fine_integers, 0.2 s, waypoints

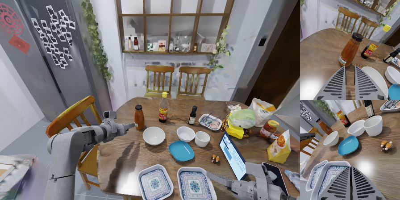R 331 -250 77, 63 51 -59, 19 -84 -51, 2. L 592 142 133, 74 -39 -55, -19 -91 38, 26. Base. Camera 51 27 671, 84 0 -55, 0 -100 0
33080,-25007,7710,-23861,152,-9312,185,59194,14247,13345,24359,-157,11751,2558,0,0,0

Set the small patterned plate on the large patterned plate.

34262,-22470,8152,-23541,-183,-9160,0,59178,14251,13326,24365,-156,11739,2561,-29,-12,-1
